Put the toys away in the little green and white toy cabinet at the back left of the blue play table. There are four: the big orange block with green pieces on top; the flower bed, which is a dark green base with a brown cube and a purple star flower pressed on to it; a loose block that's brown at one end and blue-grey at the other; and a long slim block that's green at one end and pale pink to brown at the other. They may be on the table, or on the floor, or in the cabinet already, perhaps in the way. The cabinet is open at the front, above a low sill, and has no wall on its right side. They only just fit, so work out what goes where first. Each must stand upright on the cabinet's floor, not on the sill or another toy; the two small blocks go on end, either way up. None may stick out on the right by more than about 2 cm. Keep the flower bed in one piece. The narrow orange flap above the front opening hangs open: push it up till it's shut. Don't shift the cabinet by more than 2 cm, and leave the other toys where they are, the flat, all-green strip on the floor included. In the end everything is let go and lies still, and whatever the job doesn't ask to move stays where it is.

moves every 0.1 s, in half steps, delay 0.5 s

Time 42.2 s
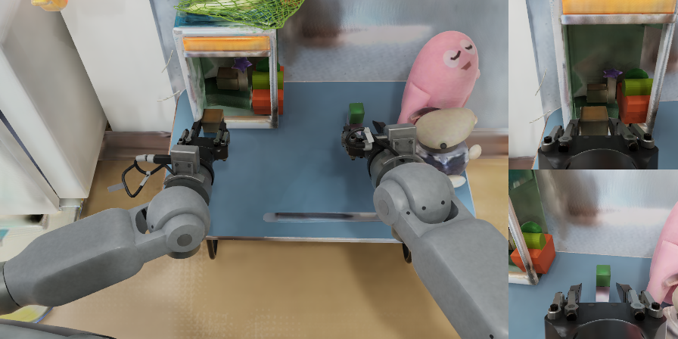C557 R542691398493553585600501508051e580639250 L470696407508537593600500491039e380670302

R506502498
R504502499
R504502499
hold
hold
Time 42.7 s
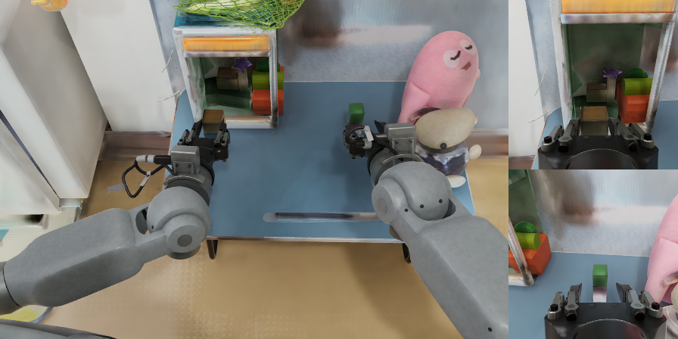C557 R543692399495553585600501506051e580638252 L470696406509537592600500491039e380670302

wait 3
L505506528498500501490
L507514557
L504512561
R499516526499504498500 L500512556498498501490
R498532550497506499500 L505510558
R490526540 L502504544
R491526542 L499504537
R495534553 L503506540
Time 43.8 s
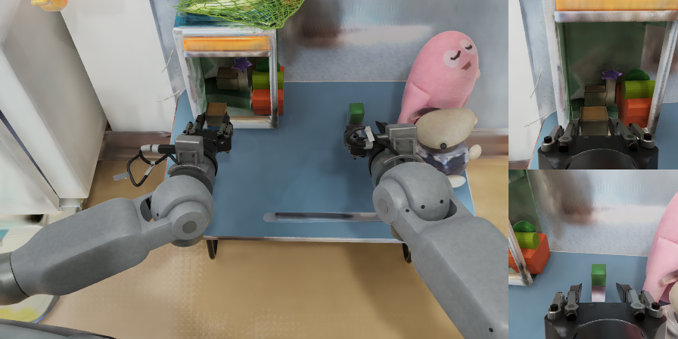C557 R543693399495553585600501506051e580638252 L471697413509538592600500491039e382669305

R493530548 L503500542
R495522530 L500502532
R495508515500500500460 L502502516
R496502506502502499460 L500502506
R496500501502500499460
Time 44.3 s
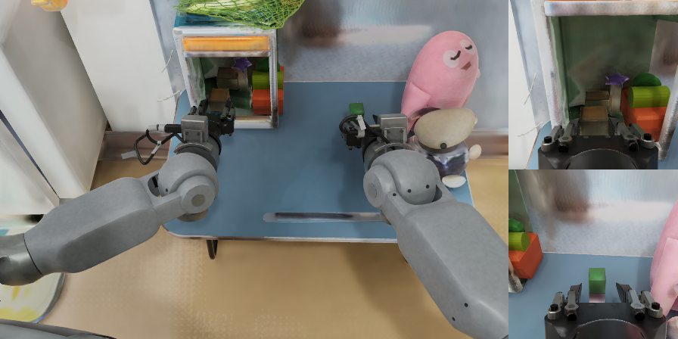C557 R544698409498554584600500503051e575643260 L472699424509539592600500491039e387666310

R494502500500500500474e503494503
R496500500500500500474
R497500499500498500474
R500486500 L500506500
R500474500 L500514500
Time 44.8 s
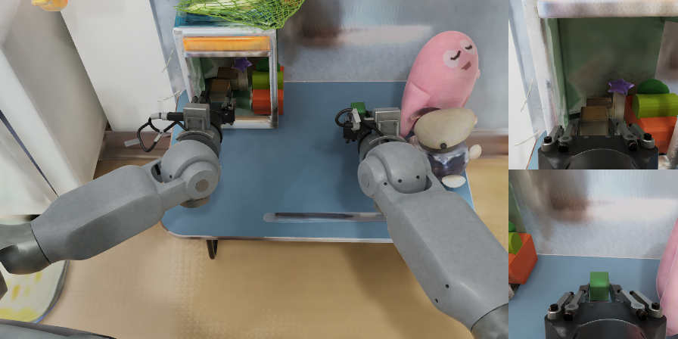C557 R544702414498553585600500502027e572645265 L472699430508538592600500491039e389665313

R491448499 L499522498
R483430496 L499526498
R458446486503496501490 L501526497
R439470476503494501490 L501522497
R432492469498492501490 L501518497
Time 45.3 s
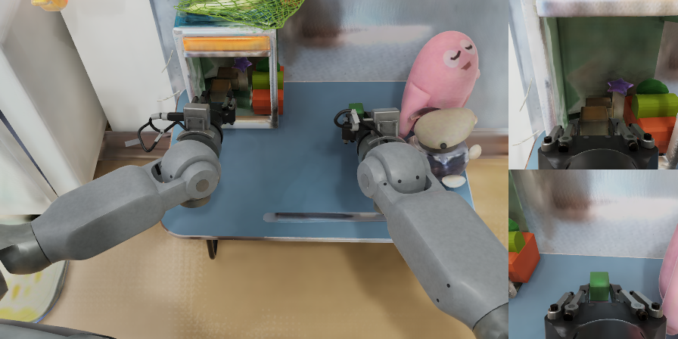C557 R543701414498554584600500503027e573644265 L473700430508538592600499491039e389665313

R432492469498492501490e506492498 L501516497e497494508
R435492472501492502490e506490500 L501514497e495492510
R438494473500492500490 L498508501
R461496483 L496504501
R464496486501496502490
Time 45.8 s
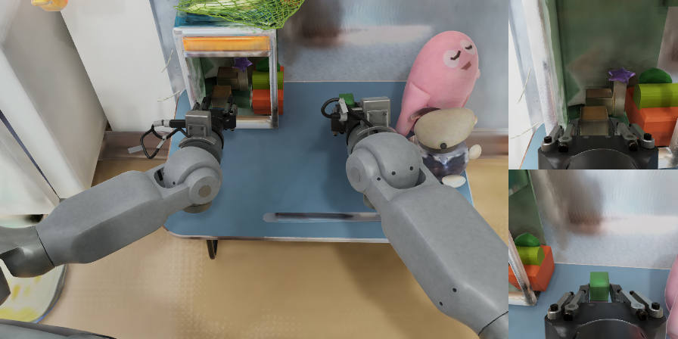C557 R535691410496553584600500505027e574642264 L472705430508538592600499491039e390666312

R464498484
R464498484500496500490
R468496489e506486510
R475498490e508482510 Le496490512
R479498491 Le494490513
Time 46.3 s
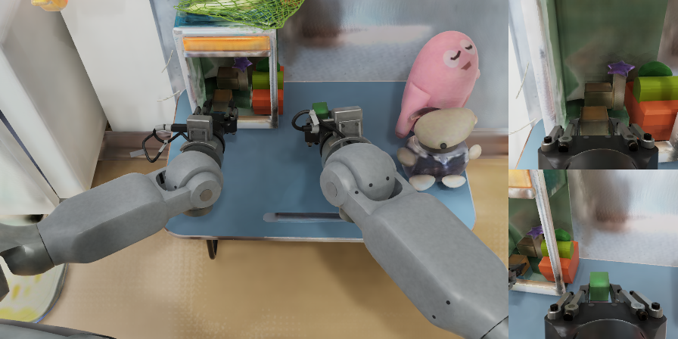C557 R523690404492554584600500510027e575642263 L473707429508539592600499491039e390665313

R484502491500498500490
R485498495
R487498494
R487500494499498503490e507486506
R484500493e507484508
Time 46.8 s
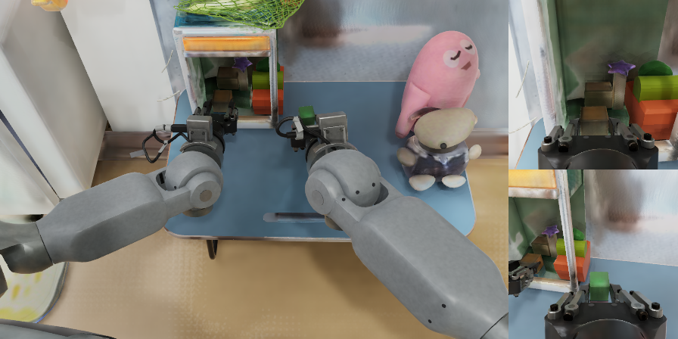C557 R516689402491553584599500511027e575641264 L473707429508539592600499491039e390664314

R494498496
R495500498 Le497492510
Le497492508
hold
hold
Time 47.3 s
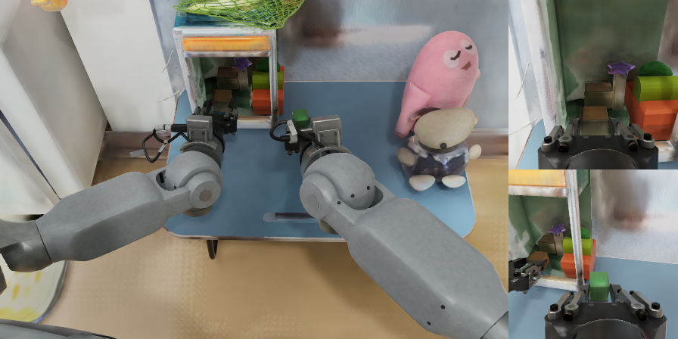C557 R513689400489554584599501513027e575640265 L473707429508539592600500491039e389664314

hold
hold
hold
L499502498500500500514
L498500501500500500508
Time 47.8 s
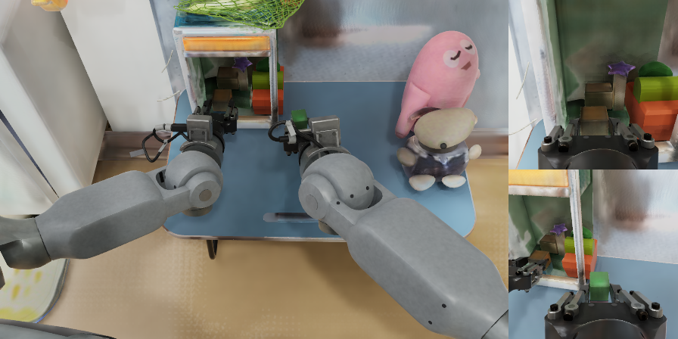C557 R513689400489554584599500513027e576639265 L473707429508538592600500491039e389663315

L500500500500500500506
hold
hold
hold
L499494486
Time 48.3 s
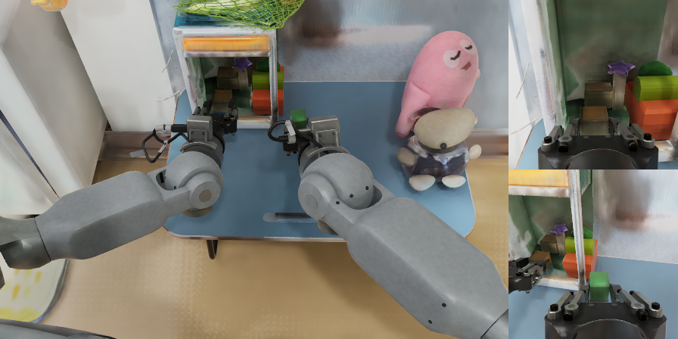C557 R513689400489554584599501513027e576639265 L473707429508538592600500491040e389663315

L498488473
L498482449
L496476435
L496472429
Re507486506 L481472434499512498506
Re507484506 L466476440499518498506
R504502499 L453480445498518501500e405490460
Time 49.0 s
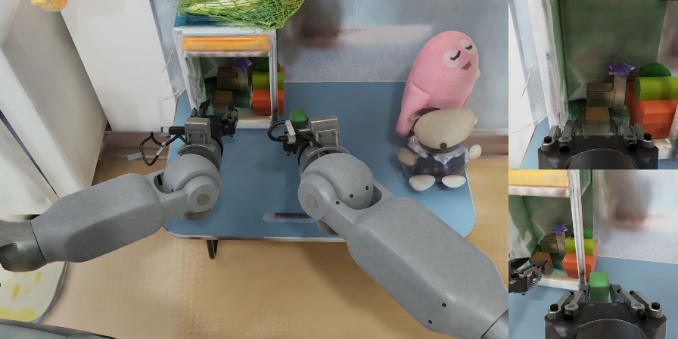C557 R513689400489554584599501513027e576639265 L471705426508538592600500492047e386663314

R502504499 L477484457499514498500e442496467
L471480460499512498506
L461478455500516500506
L452478448500520500500
L470484460499514498500
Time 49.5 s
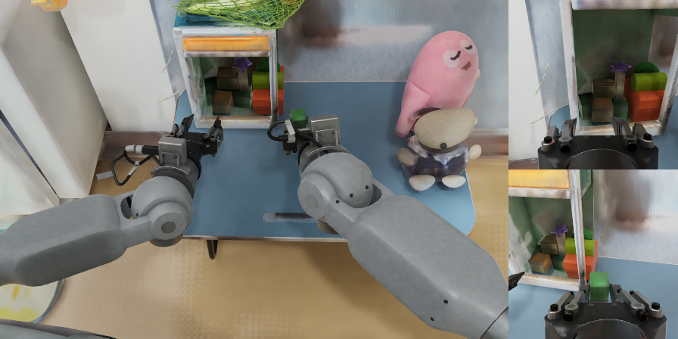C557 R512689400489554584599501513027e577637266 L465700411514539591599500484051e371663308

R476500505500504500490 L470482460499514498506
R451500511500510500490e469522542 L462480452499518498506
R422500513500510500490 L446480450498518501500e418442455
R435498510 L470484460500512500500e448462465
R437500509499504503490 L468484461500512500506
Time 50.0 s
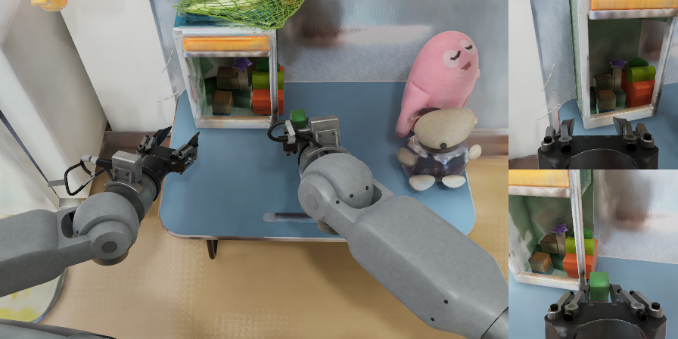C557 R512689400489554584599501513027e576638267 L455696400526540588596500471057e351656301

R441500514498510501490 L462482452499518498506
R422498515501510502490 L450482449498518501505
R438498511501506502490 L468484461498514501500
R439504513499506503490 L489490483500506500500
R436504523498512501490 L500496496
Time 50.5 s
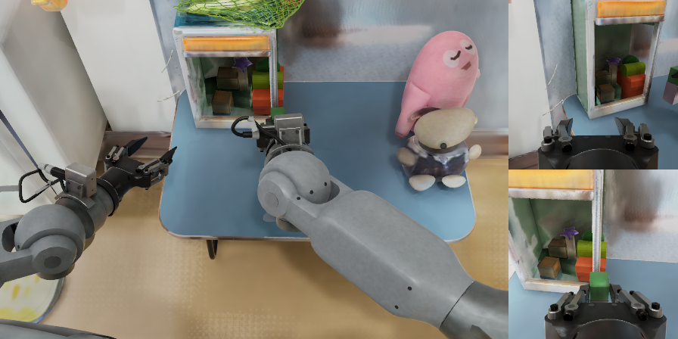C557 R503689402496554584600500505027e569642275 L446693390537540584591500459064e335644293

R428502524499510503490
R450506543
R483514562
R501512553
R501508547
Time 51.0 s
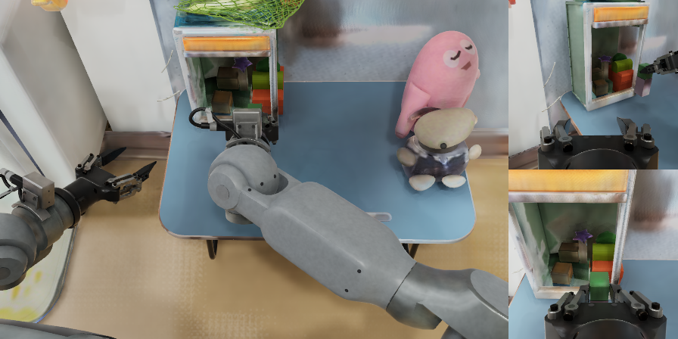C557 R491689406504554584600499495027e557649284 L438690382546541579587499450069e324630288

R499506552
R503502552
R503502546
R499500535
R498500529
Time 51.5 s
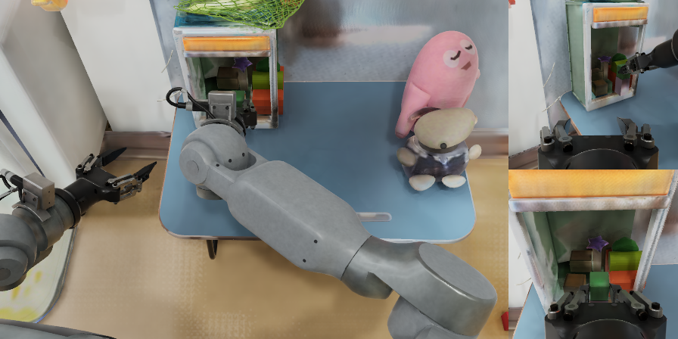C557 R483692417506555583600501492027e546650293 L438690381546541579587499450069e324630288

R497506514
R498512505
R496520500
R495524498
R495518498
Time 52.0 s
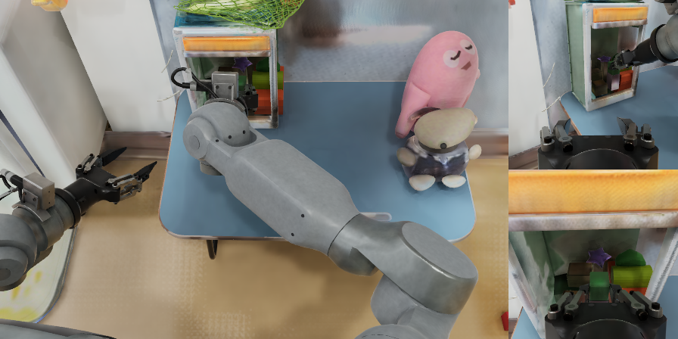C557 R484692428506555583600501492027e542648299 L438690381546541579587499450069e324630288

R496512500
R496512500e500494506
R495514498e500494506
R497512499
R500512500
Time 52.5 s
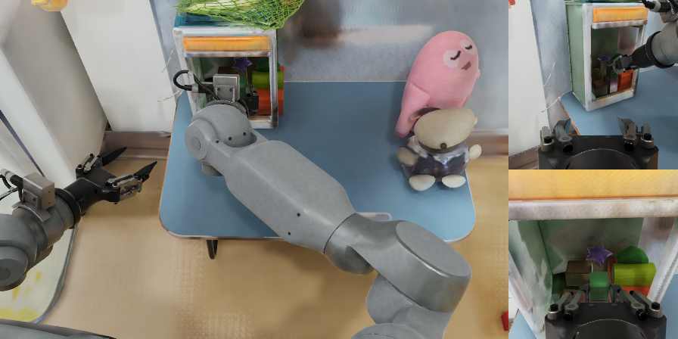C557 R485696429506555583600500492027e540648299 L438690381546541579587499450069e324630288

R500512500
R497510499
R495506498
R496502500
R496500500
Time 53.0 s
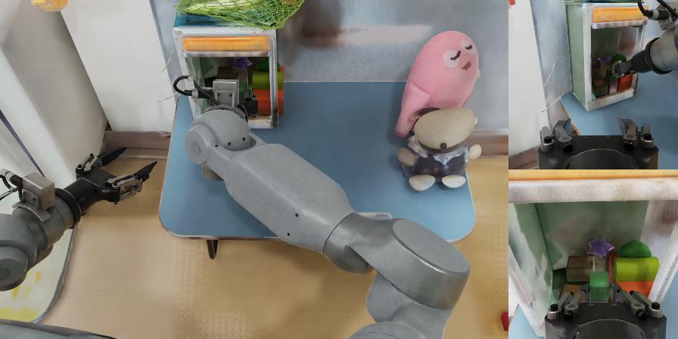C557 R484699429506555584600501492027e540648299 L438690381546541579587499450069e324630288

R496500500
R496500500
hold
hold
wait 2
R500500500500500500514
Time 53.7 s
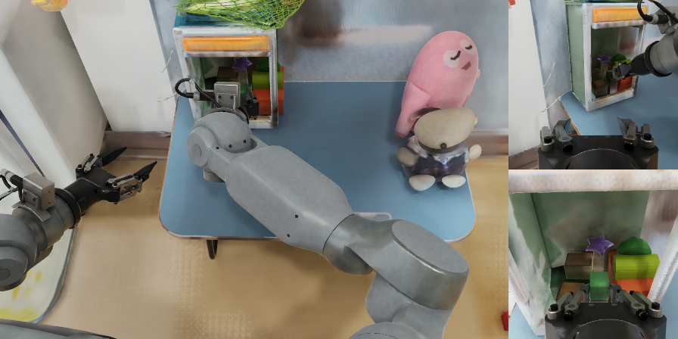C557 R484700429506555584600501492027e540648299 L438690381546541579587499450069e324630288

R500500500500500500510
R500500500500500500508
hold
hold
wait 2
R498494490
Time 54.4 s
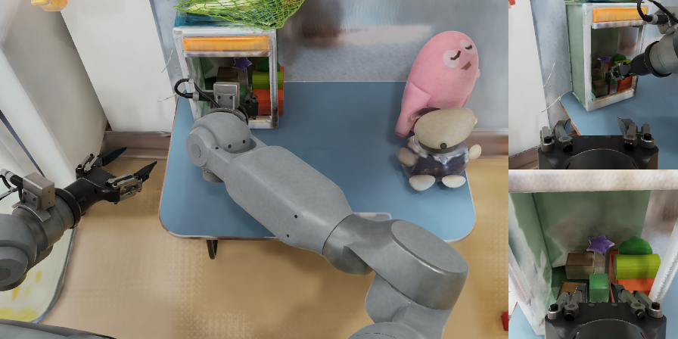C557 R484700429506555584600501492035e540648299 L438690381546541579587499450069e324630288

R498488479
R495472455
R498458439
R494446429500500500519
R495440427502500499519
R493438432503498501539
R492442436501498502529
